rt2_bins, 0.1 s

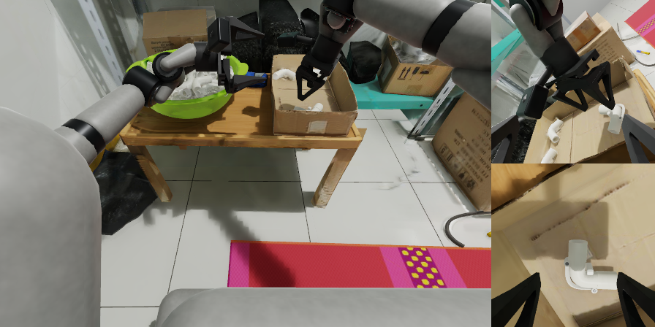R 627 -93 91, 12 21 -97, 88 -48 1, 67. L 589 32 186, 14 -99 -7, -70 -5 -71, 89. Base. Camera 66 59 399, 70 0 -72, 0 -100 0

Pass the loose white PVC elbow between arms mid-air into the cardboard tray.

0 128 119 140 130 124 126 0 128 128 128 128 128 128 0 128 128 128
